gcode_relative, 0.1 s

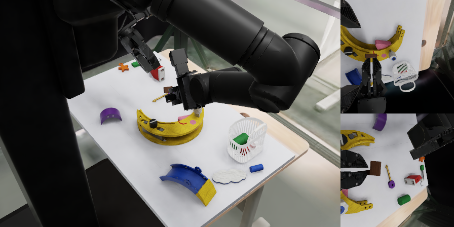R 244 -14 136, 22 69 -69, 96 -30 0, 8. L 229 58 199, 23 -69 -69, -24 -72 65, 107. Camera -320 -720 898, 45 58 -68, 79 -61 0

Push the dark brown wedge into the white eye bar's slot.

T1 G91 G1 X0.0 Y0.0 Z0.0 A0.0 B0.0 C0.0 S0.0
T2 G91 G1 X0.4 Y0.2 Z-0.2 A0.0 B0.0 C0.0 S107.7
